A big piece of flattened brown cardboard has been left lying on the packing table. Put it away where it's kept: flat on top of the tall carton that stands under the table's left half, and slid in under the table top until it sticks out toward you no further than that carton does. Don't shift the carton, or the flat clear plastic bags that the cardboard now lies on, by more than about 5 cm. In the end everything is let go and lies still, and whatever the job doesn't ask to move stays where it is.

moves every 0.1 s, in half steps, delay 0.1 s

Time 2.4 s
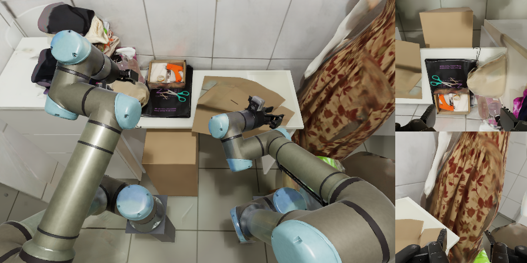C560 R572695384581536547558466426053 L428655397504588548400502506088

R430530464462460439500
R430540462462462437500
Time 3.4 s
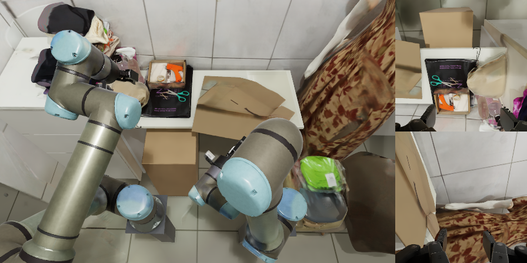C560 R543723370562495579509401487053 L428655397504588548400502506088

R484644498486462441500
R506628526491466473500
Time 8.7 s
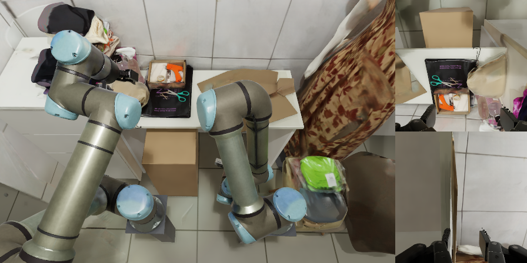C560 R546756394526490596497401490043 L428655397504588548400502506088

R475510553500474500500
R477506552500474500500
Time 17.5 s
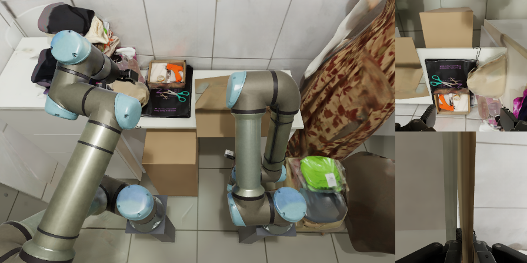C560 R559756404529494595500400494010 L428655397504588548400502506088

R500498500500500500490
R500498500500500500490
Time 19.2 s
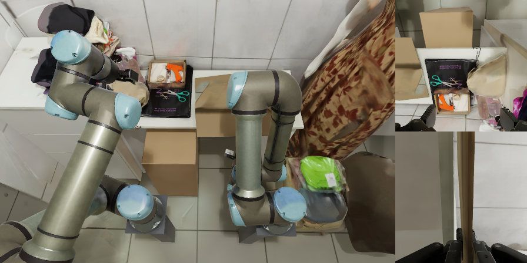C560 R559754404529495595500400494010 L428655397504588548400502506088

R493460491
R493464491
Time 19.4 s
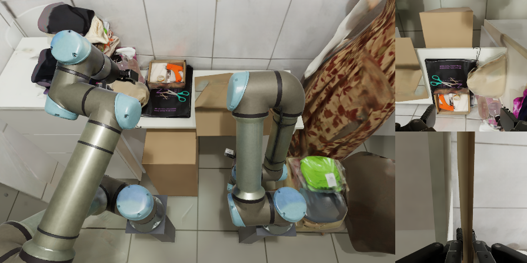C560 R558750403529495595500400494010 L428655397504588548400502506088

R495480492
R498490496
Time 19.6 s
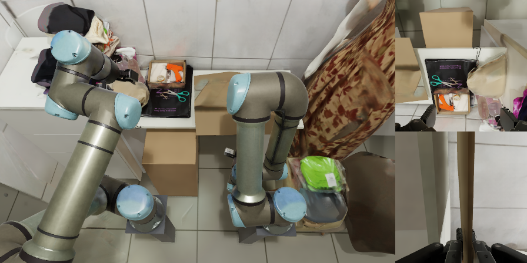C560 R558747403529494595500400494010 L428655397504588548400502506088

hold
hold
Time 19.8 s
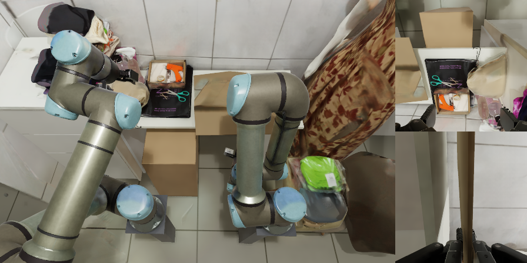C560 R558747403529495595500400494010 L428655397504588548400502506088

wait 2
R494488484496504500491
R489474467492506501491
R481452446488506503491
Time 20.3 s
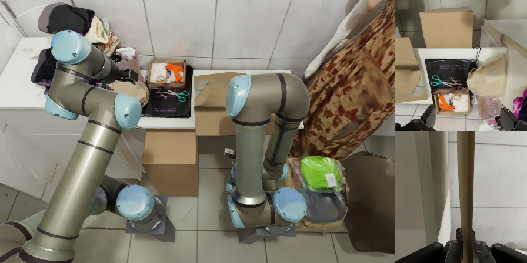C560 R557746400531497595500400497010 L428655397504588548400502506088

R480444436486506505491
R473434426484506506491
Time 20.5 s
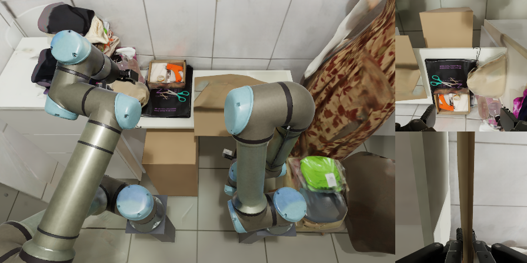C560 R555741394533502594501400501010 L428655397504588548400502506088

R473434424482504506491
R468426423482502506491
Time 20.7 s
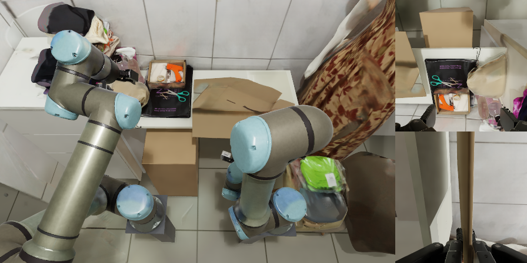C560 R553735387535507594502400507010 L428655397504588548400502506088

R468424421480500506491
R462420421480496506491
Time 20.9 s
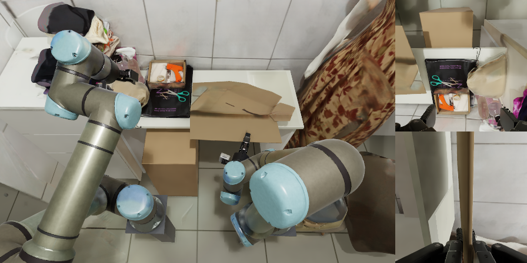C560 R550729380535514593504401513010 L428655397504588548400502506088

R464418419478492506491
R462414415478488506491
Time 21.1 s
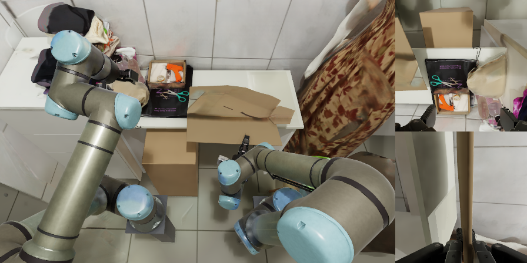C560 R547722373532521592506402520010 L428655397504588548400502506088

R461410411476484504491
R463410405476480504491
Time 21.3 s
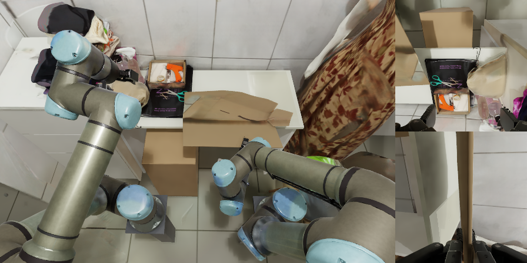C560 R543714365528528592506404528010 L428655397504588548400502506088

R464410401474478504491
R471418390472476503491
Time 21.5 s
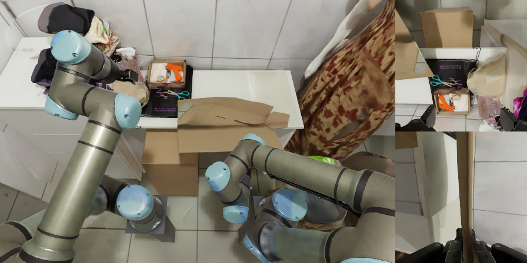C560 R540706356521536591505407536010 L428655397504588548400502506088

R473424384468472503491
R477476384466472501491
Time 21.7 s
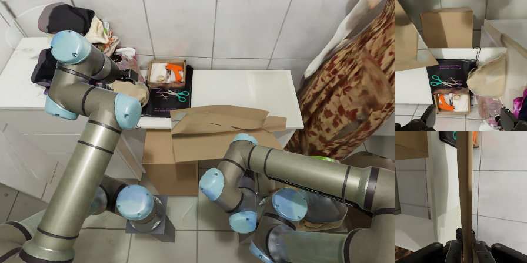C560 R538699345513545589502411545010 L428655397504588548400502506088

R474520392466472503491
R471586432476482502491
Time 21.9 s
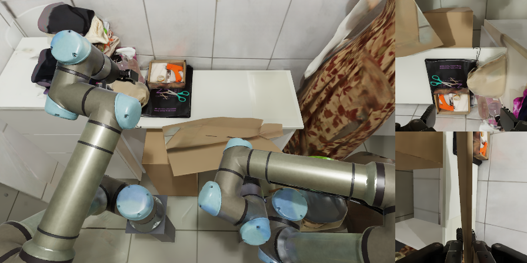C560 R535699335505554584498416554010 L428655397504588548400502506088

R471616471488490503491
R469640513503500506491
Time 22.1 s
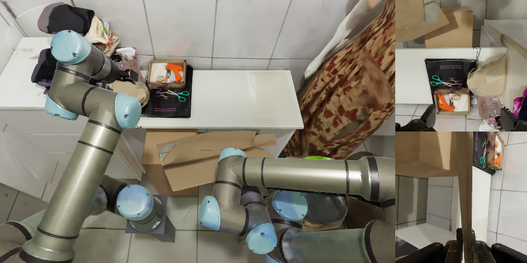C560 R533709331501558581497419558010 L428655397504588548400502506088

R470636527511504509491
R468630543519506510491
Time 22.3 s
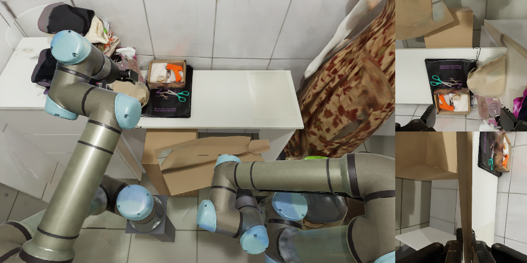C560 R529721334500556583500417556010 L428655397504588548400502506088

R467626549523506510491
R461620558527506507491
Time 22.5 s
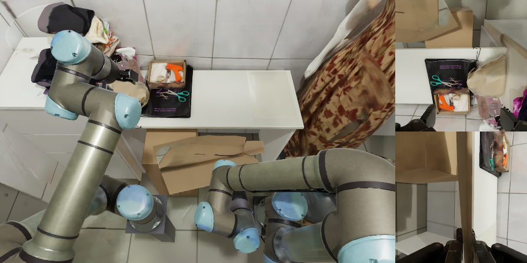C560 R526733338499550587504413550010 L428655397504588548400502506088

R460612562529504507491
R458602566529504505491
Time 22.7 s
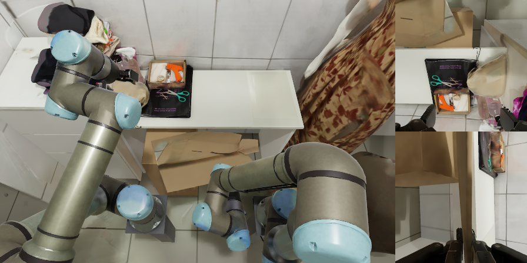C560 R522743343499542591507410542010 L428655397504588548400502506088

R458592568526502503491
R455584575524502502491
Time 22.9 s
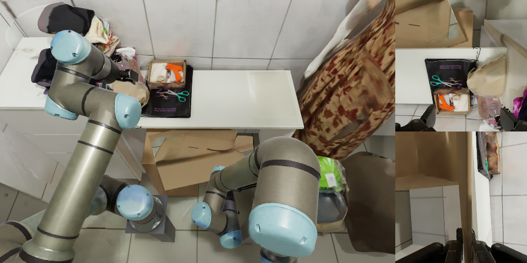C560 R518752349499534594509406534010 L428655397504588548400502506088

R455578581524500500491
R453572593524498498491
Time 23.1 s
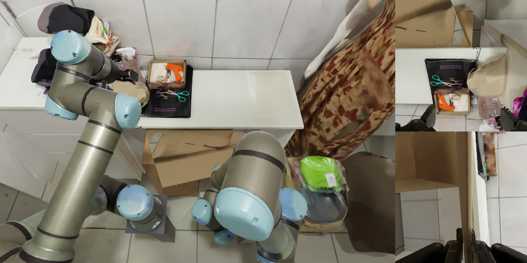C560 R515757355499528596510405528010 L428655397504588548400502506088

R454570603524496496491
R457562617522496496491
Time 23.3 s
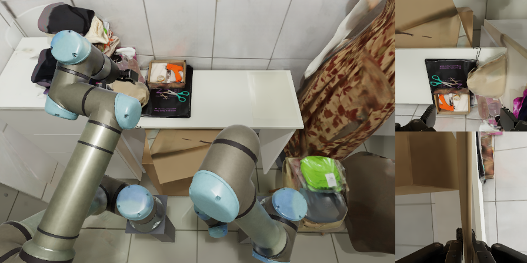C560 R509765365498519598509402519010 L428655397504588548400502506088

R459558622522494496491
R462548630518494494491
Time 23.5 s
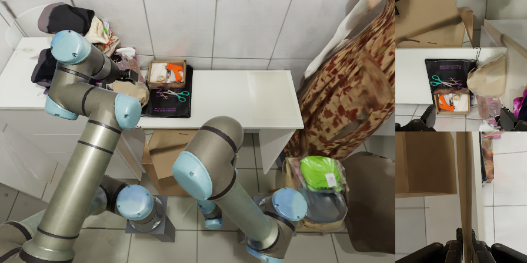C560 R505770376497512599508401513010 L428655397504588548400502506088

R466544632516492494491
R473534621512494495491
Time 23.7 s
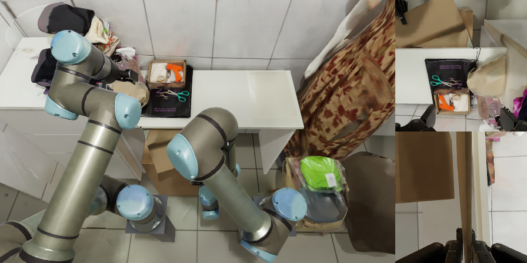C560 R503773385495508600506401509010 L428655397504588548400502506088

R480530606510494495491
R482524586508496495491
